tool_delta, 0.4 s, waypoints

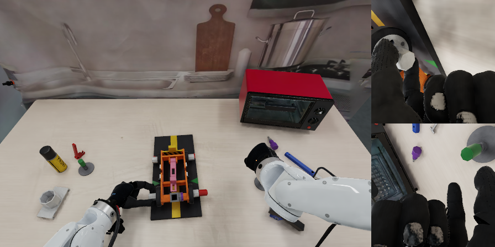R 242 604 342, 20 98 0, 5 -1 -100, 25, tips -5 -136 193, 2 -173 187, -4 -127 90, 6 -125 86, 10 -127 69. L -124 654 278, 87 48 -2, -12 25 96, 17, tips -18 144 188, -17 165 178, -11 134 94, -1 132 79, 10 126 67. Camera 699, -1 73 68, 100 2 0

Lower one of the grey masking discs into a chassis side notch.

R518500518501506501504t500500500i500500500m500500500l500500500 L500500500500500500483t500500500i500500500m500500500
